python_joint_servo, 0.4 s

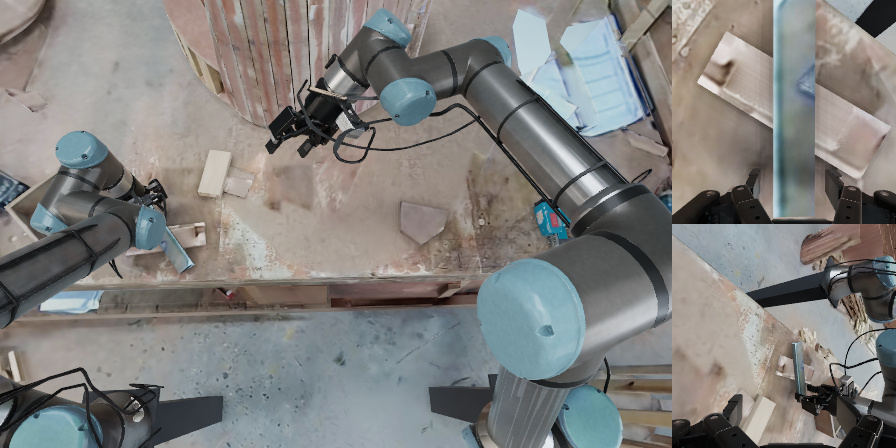R joints 109 -62 74 -95 -45 -10, 518 71 261, -32 64 -70, -32 63 71, 88. L joints 73 -75 123 -138 -90 -54, 489 435 26, 0 0 -100, -60 80 0, 65. Camera 78 0 985, 36 -3 -93, -4 -100 2
right.servo_j([1.909, -1.074, 1.291, -1.663, -0.792, -0.176])
right.gripper.move(0.088)
left.servo_j([1.265, -1.311, 2.147, -2.404, -1.574, -0.941])
left.gripper.move(0.065)

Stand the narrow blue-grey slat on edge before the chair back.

right.servo_j([1.909, -1.075, 1.292, -1.663, -0.792, -0.176])
left.servo_j([1.266, -1.308, 2.148, -2.405, -1.573, -0.941])
left.gripper.move(0.064)
